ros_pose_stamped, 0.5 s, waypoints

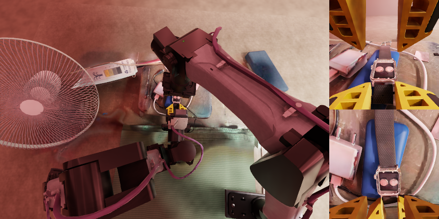R 347 -8 65, 4 3 -100, -2 -100 -3, 34. L 306 -12 26, 99 7 -9, 7 -100 -2, 20. Camera 153 1 544, 26 5 -96, 11 -99 -3
right_pose: {position: {x: 0.3472, y: -0.0084, z: 0.0651}, orientation: {x: -1.000, y: 0.012, z: -0.019, w: 0.017}}
right_gripper: {position: 0.0339}
left_pose: {position: {x: 0.3062, y: -0.0121, z: 0.0262}, orientation: {x: -0.738, y: -0.021, z: -0.674, w: 0.029}}
left_gripper: {position: 0.0201}

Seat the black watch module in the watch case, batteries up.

right_pose: {position: {x: 0.3572, y: -0.0211, z: 0.0722}, orientation: {x: -0.995, y: -0.088, z: -0.032, w: 0.016}}
right_gripper: {position: 0.0327}
left_pose: {position: {x: 0.3063, y: -0.0121, z: 0.0263}, orientation: {x: -0.738, y: -0.020, z: -0.674, w: 0.029}}
left_gripper: {position: 0.0152}
